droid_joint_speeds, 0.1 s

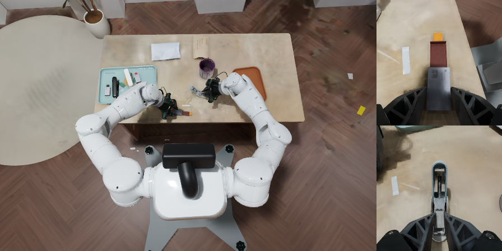R joints -45 -55 34 -67 18 24 52, 513 -87 39, 21 61 -76, 95 -32 0, 10. L joints 28 -49 1 -78 -23 13 -53, 411 75 12, -7 -50 -86, -99 15 0, 30. Camera -39 -3 1189, 30 0 -95, -1 -100 -1

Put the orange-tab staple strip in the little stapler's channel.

[-0.01, 0.00, 0.00, -0.01, 0.00, 0.01, 0.00, 0.93, 0.00, 0.00, 0.00, 0.00, 0.00, 0.00, 0.00, 0.75]
